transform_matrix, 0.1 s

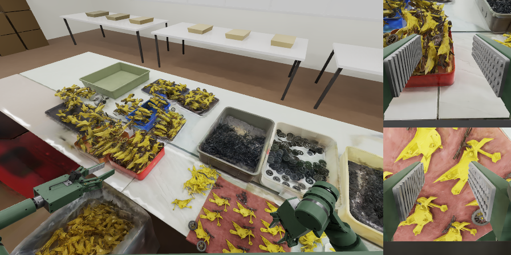R 308 -349 86, 0 0 -100, -97 -23 0, 47. L 500 335 249, 78 -47 -41, -52 -85 0, 51. Base. Camera 112 1 834, 74 -2 -67, -1 -100 1
right matrix: 0.228 -0.974 -0.004 0.308 -0.974 -0.228 0.005 -0.349 -0.006 0.003 -1.000 0.086; gripper: 0.047
left matrix: 0.350 -0.521 0.778 0.500 -0.216 -0.853 -0.474 0.335 0.912 -0.003 -0.411 0.249; gripper: 0.051
base: 0.000 0.000 0.000

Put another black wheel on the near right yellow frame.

right matrix: 0.351 -0.936 0.001 0.346 -0.936 -0.351 0.003 -0.387 -0.002 -0.002 -1.000 0.095
left matrix: 0.349 -0.521 0.779 0.500 -0.217 -0.853 -0.474 0.335 0.912 -0.003 -0.411 0.249; gripper: 0.053
